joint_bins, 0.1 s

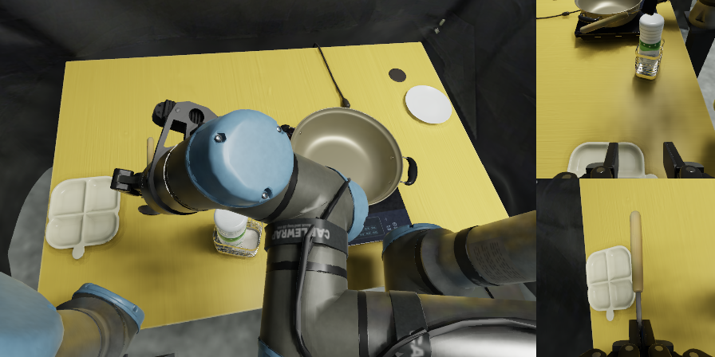R joints -15 -75 -124 -40 79 83, 303 112 284, 33 42 -85, -12 -87 -48, 5. L joints -34 -80 -109 -121 66 155, 331 362 283, 0 -73 -68, -100 0 0, 40. Camera 85 2 762, 41 -15 -90, -17 -98 9

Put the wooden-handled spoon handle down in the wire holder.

135 135 126 117 116 169 0 128 128 128 128 128 128 116
